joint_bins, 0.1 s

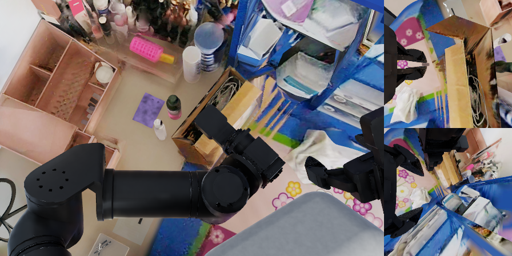R joints 30 -45 -24 -158 -122 63 -76, 260 -222 235, 53 10 -84, 16 -99 -2, 92. L joints -64 13 -105 -111 149 -45 80, 270 -69 70, 3 0 -100, 49 -87 1, 9. Camera 160 71 1138, 22 -6 -97, -26 -97 0

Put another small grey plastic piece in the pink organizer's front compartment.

128 128 128 128 128 128 128 255 128 130 126 124 127 126 128 0
